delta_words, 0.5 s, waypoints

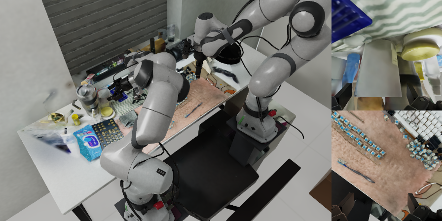R 185 955 1069, 1 100 4, 19 -4 98, 88. L -337 1086 1022, -85 51 -11, 11 -4 -99, 88. Camera 1176, 0 77 64, 100 0 0

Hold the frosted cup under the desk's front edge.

R left 18 down 58 near 20 tipnear 3 ccw 20 tipright 6 L left 18 down 16 away 1 tipaway 2 tipright 1
